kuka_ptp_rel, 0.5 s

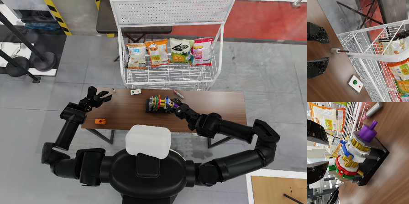R joints 87 -108 -58 -133 101 -6 22, 428 -99 188, 60 56 -57, -68 73 0, 38. L joints -3 53 -11 -95 39 31 -25, 516 332 68, 63 -44 -64, -56 -83 1, 31. Camera 4 -26 1327, 35 2 -94, 5 -100 -1

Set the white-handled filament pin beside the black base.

R: PTP_REL {A1 -0.01, A2 0.04, A3 0.16, A4 -0.01, A5 0.16, A6 0.09, A7 -0.03}
R: GRIP(38.7)
L: PTP_REL {A1 -3.77, A2 -2.14, A3 -3.11, A4 3.89, A5 -2.80, A6 -1.21, A7 -2.19}
L: GRIP(31.0)
